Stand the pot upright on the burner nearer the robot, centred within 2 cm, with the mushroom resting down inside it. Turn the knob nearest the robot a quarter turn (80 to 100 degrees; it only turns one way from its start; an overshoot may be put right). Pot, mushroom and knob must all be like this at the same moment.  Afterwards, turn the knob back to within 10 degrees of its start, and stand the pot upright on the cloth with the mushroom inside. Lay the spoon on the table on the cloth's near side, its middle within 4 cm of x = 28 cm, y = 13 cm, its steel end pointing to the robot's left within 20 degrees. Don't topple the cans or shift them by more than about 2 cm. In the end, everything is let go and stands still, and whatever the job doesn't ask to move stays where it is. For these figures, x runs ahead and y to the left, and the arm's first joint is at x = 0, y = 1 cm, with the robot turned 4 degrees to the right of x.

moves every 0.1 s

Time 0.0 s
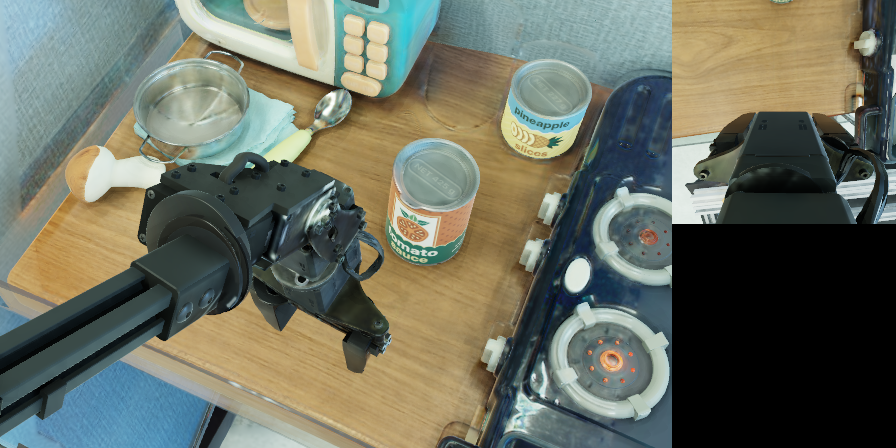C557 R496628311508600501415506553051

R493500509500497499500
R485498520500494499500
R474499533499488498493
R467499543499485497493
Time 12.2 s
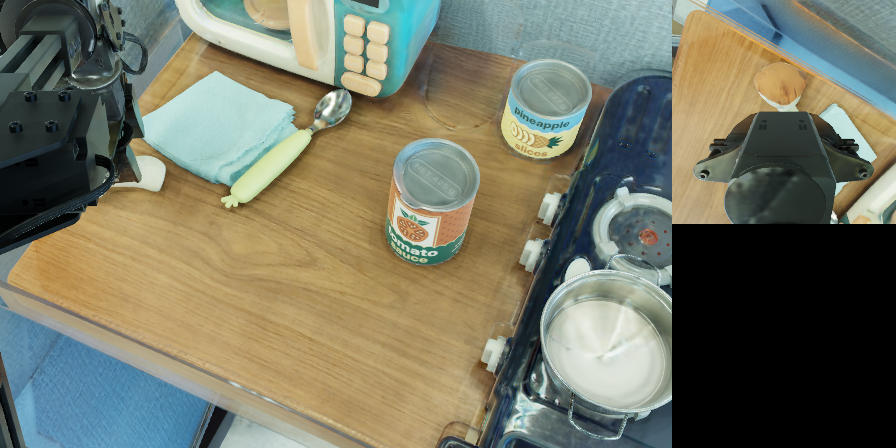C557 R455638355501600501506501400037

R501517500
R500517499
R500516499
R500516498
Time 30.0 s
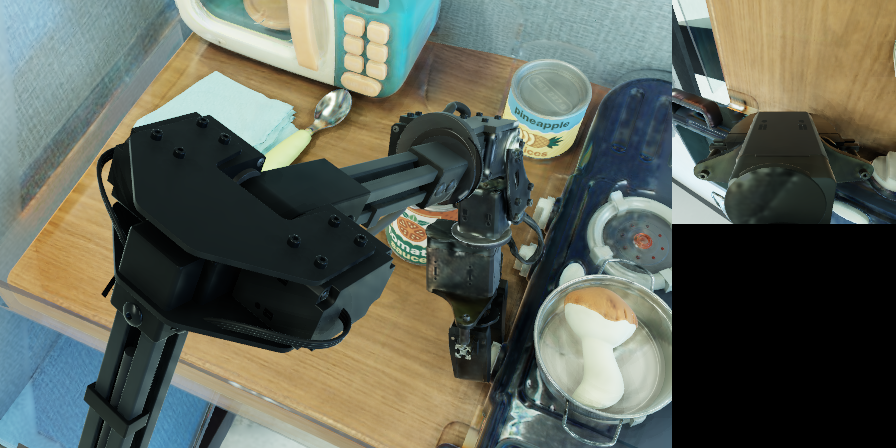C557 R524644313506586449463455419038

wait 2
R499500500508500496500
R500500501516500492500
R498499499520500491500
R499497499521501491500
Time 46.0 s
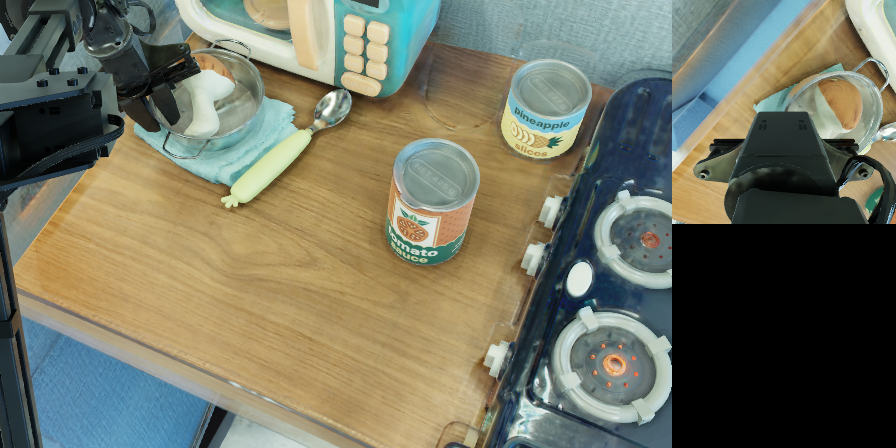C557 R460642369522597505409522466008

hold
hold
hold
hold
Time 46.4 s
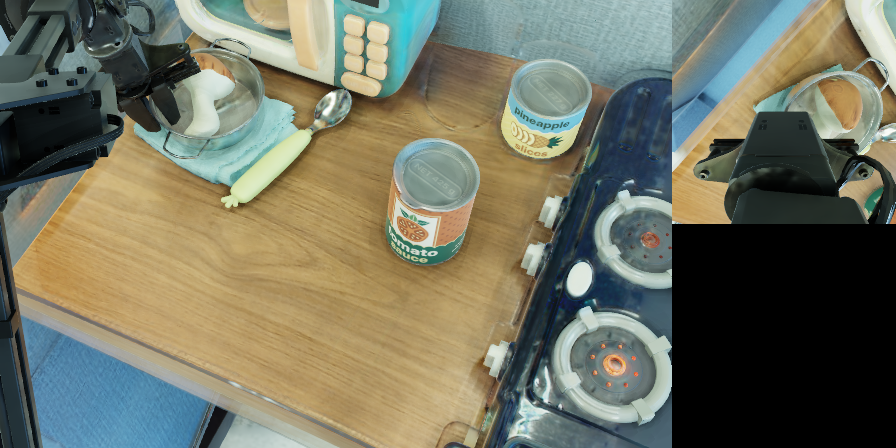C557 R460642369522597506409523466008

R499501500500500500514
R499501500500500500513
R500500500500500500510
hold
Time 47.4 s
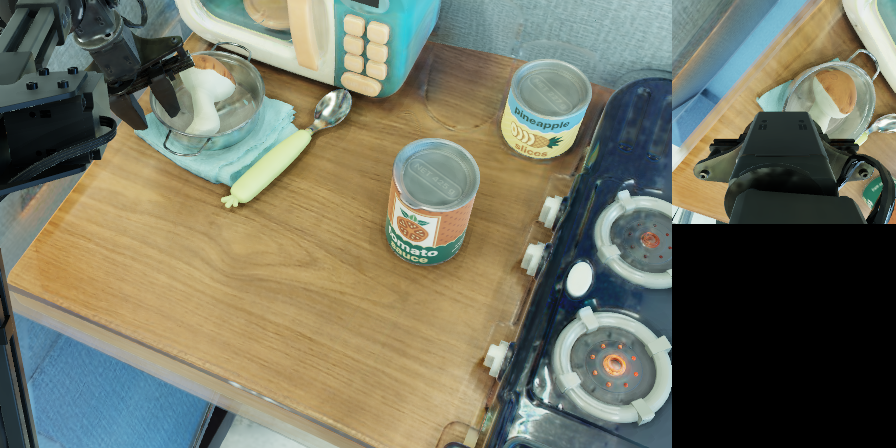C557 R459638368521598504407522471020

R509464492503529512500
R531478488503533514505
R550491484503533514505
R563499481502536513506
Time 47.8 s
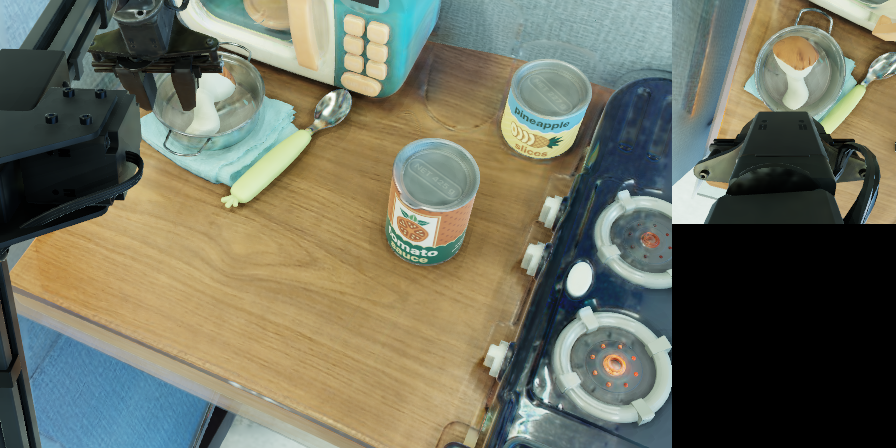C557 R464630364506600503400506506024

R564502481502537513500
R550510486503536513500
R539518490503535513500
R522522494501525510500
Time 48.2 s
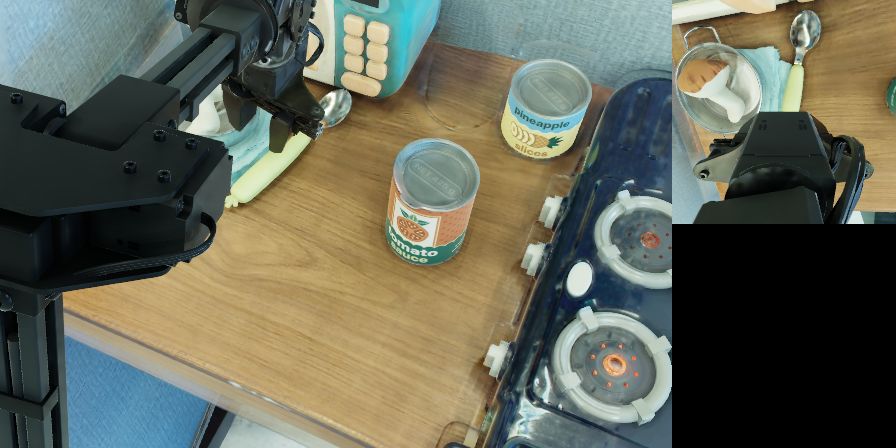C557 R484634358489599509418486556027

R510522499500516506500
R502514500500507503500
R501507498499502502500
hold
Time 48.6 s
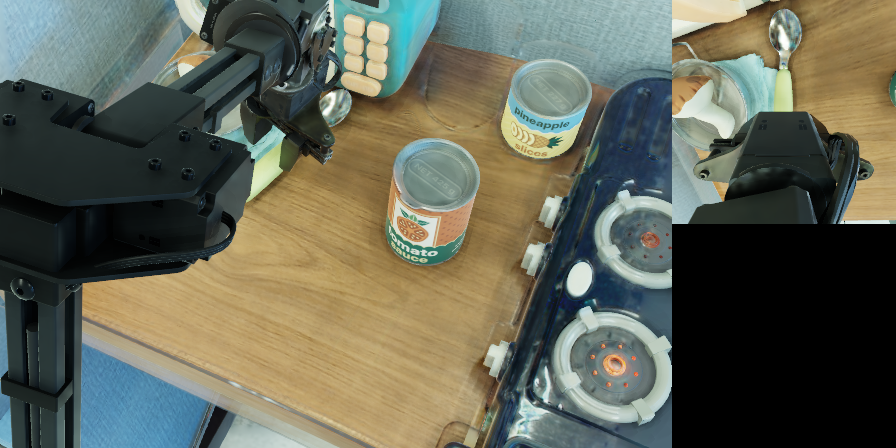C557 R486638358487599510424483563027

hold
hold
R500509501500501501505
R500517501500501501505
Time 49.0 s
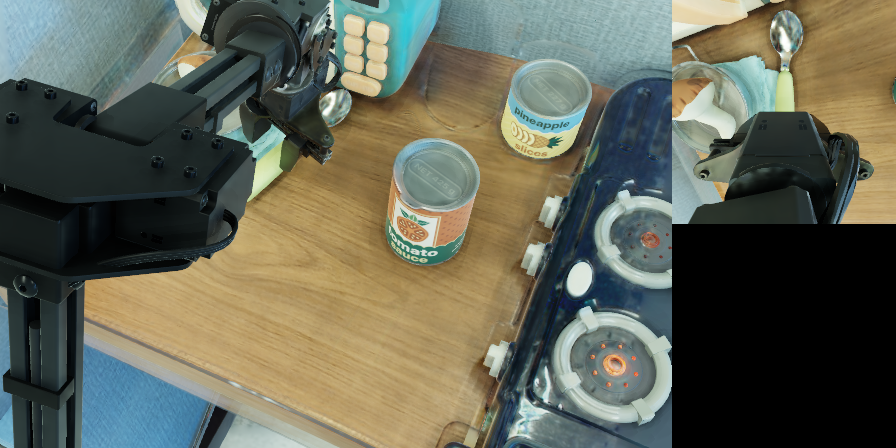C557 R485640359486598512425482564030

R500520501
R498520500
R499511500500500500468
R500505500500500500468
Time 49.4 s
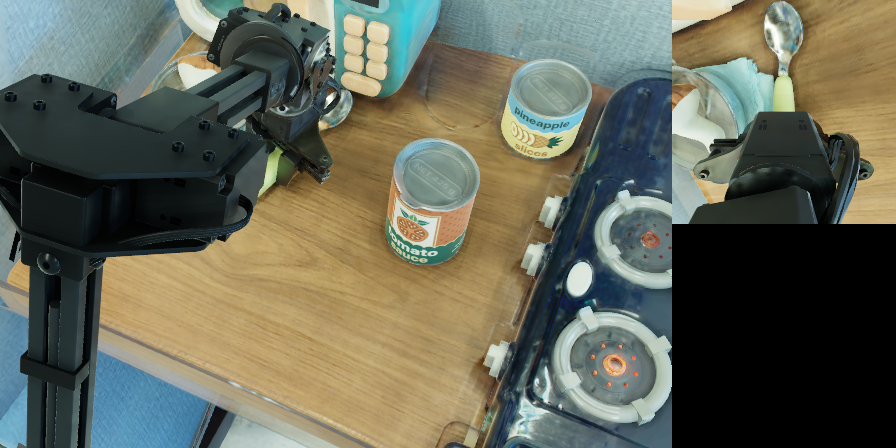C557 R485646359486598511426482565020

R501501500500499500480
R500501500500499500480
R500501500500500500480
R502490498
R504479497
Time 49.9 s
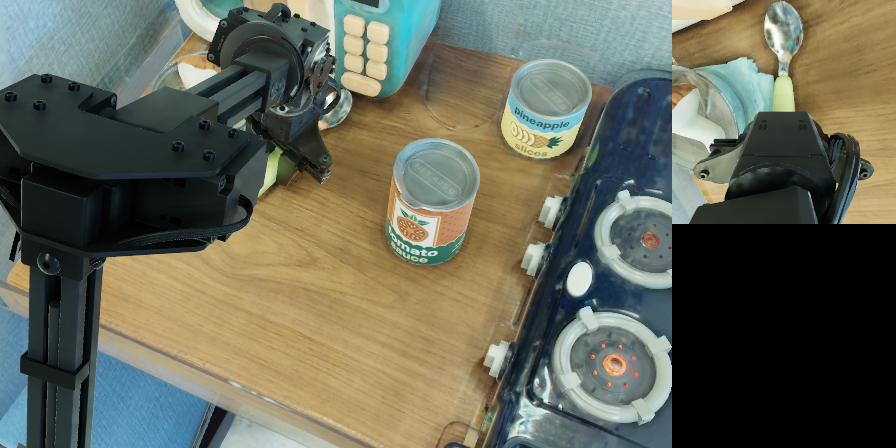C557 R485645359486598511426482564020

R504475497
R505475498
R503484498
R502492499
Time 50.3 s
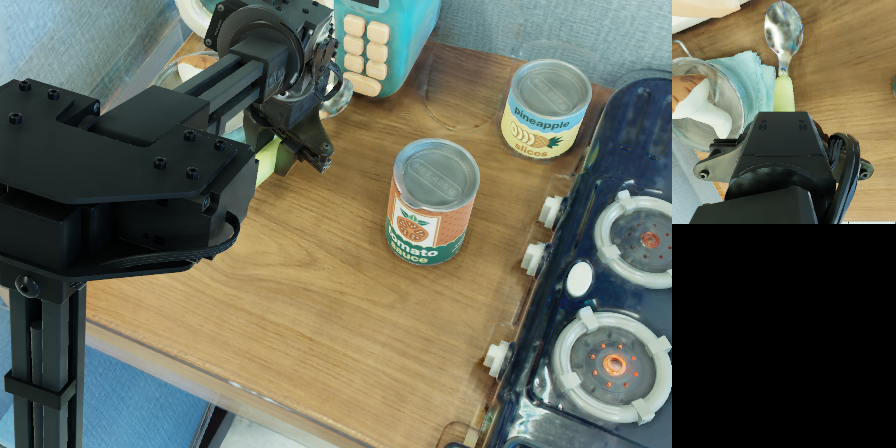C557 R485640357485598510426482564020

R502495500
R502496500
R502496500
R502496499
R502497500
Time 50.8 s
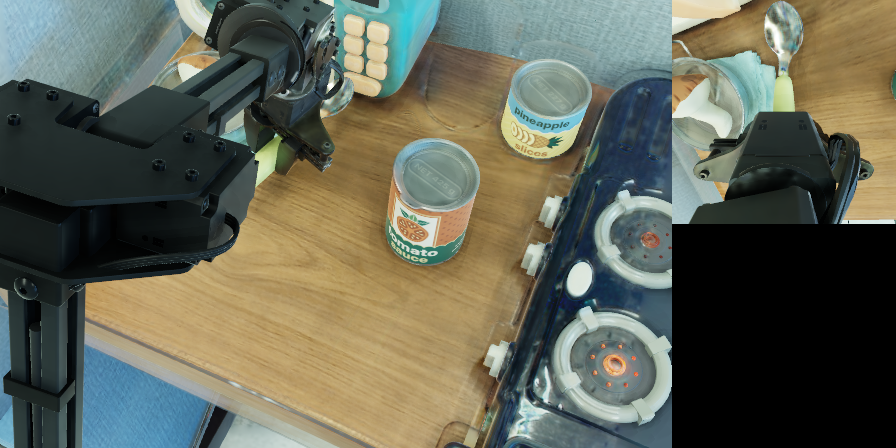C557 R485639357485598510426482564020

R501497500
hold
hold
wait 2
R499494499500489500490
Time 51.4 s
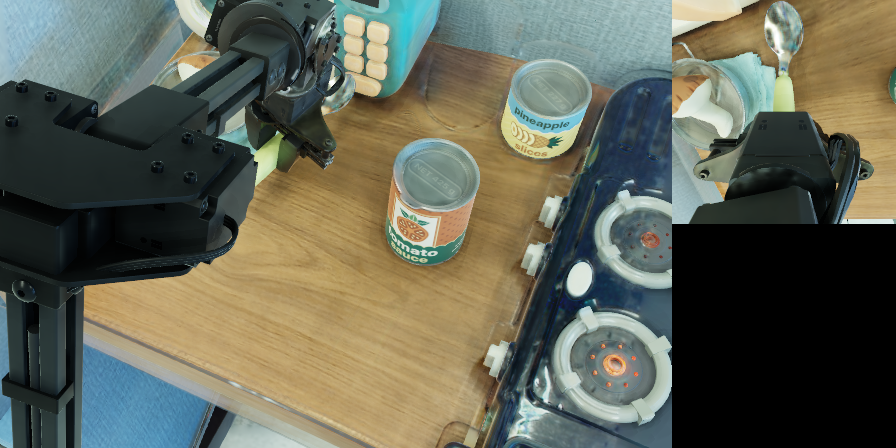C557 R485638357484598509424482562020

R498488498500478500490
R493485494501469500490
R488486489501463500490
R480492482500461500490
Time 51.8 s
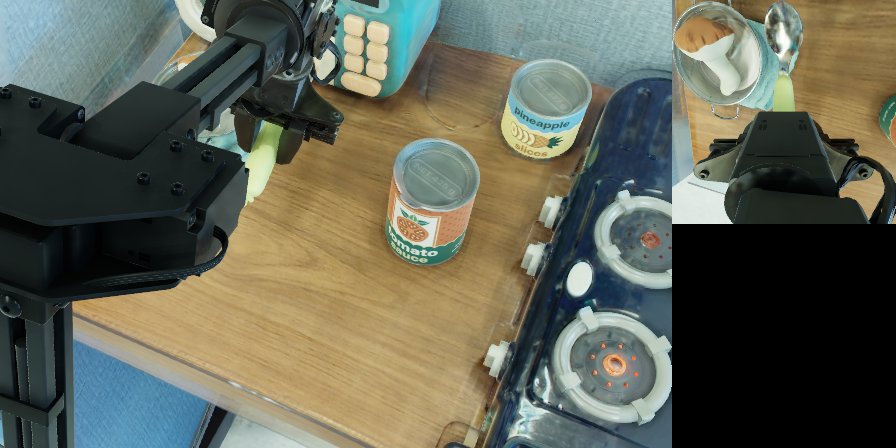C557 R484633354482598503404482522020

R475498476500461500490
R471502473499460500490
R469503474499459500490
R472505477500459500490
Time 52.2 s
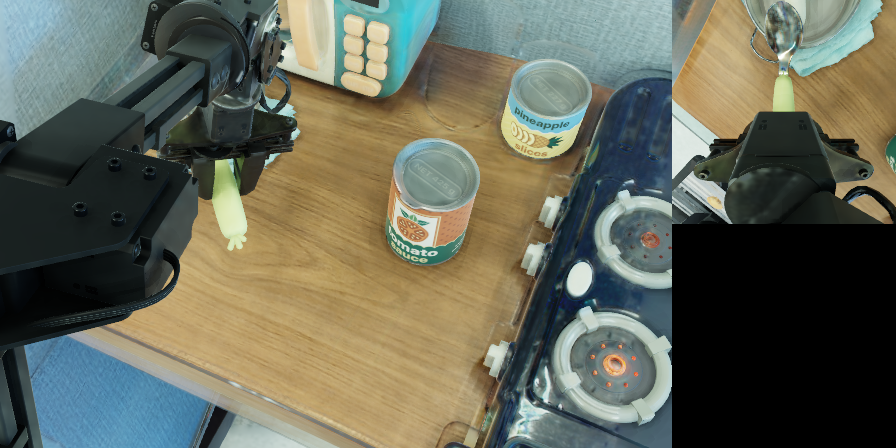C557 R475634344483598492408482465020

R475509479500459500490
R480515484500460500490
R484520488500460500490
R489523494500465500490
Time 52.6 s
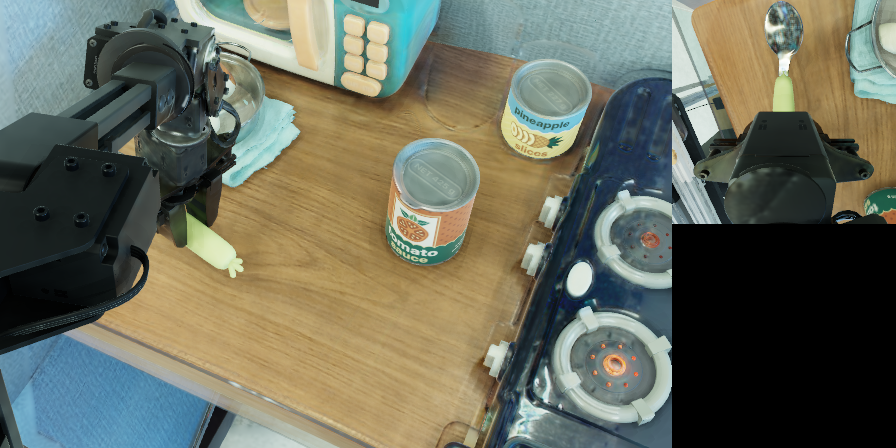C557 R469638337490598485442482420020

R493525497499470500490
R495523498499482500490
R496521498499493500490
R497513499500496500490
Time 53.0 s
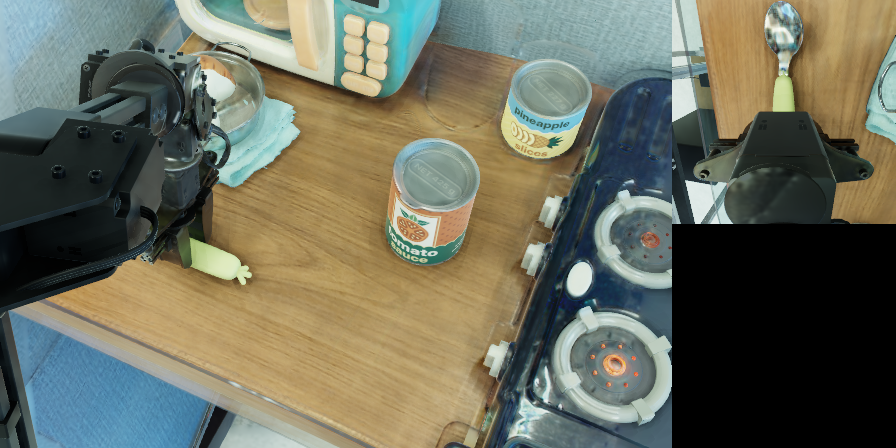C557 R468645337494598483460482410020

R497506499
R497503499
R498503500
R498503500
R498503500
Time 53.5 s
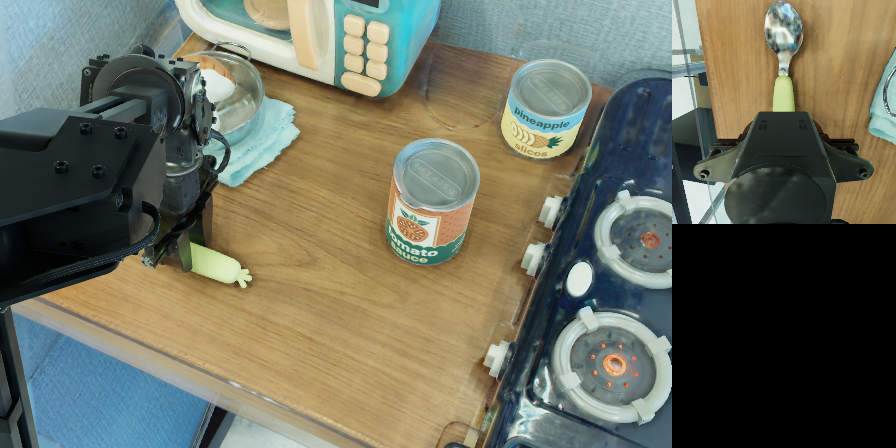C557 R468646337494598483461482410020

R498502500
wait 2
R499501500500500501514
R499501500499500501513
R499501500499501500510
